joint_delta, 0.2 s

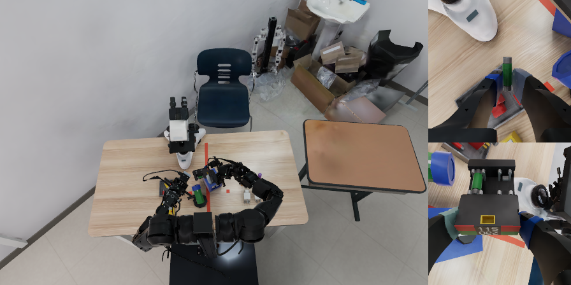R joints 50 34 -68 79 -14 33 24, 342 3 174, 24 75 -61, 72 28 63, 54. L joints -2 -33 28 102 -10 1 37, 326 135 127, 72 -17 -67, -50 -80 -33, 9. Camera -182 -38 1380, 51 0 -86, -4 -100 -2

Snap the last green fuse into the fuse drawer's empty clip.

R500500500500500500500459 L507459513529523464447491
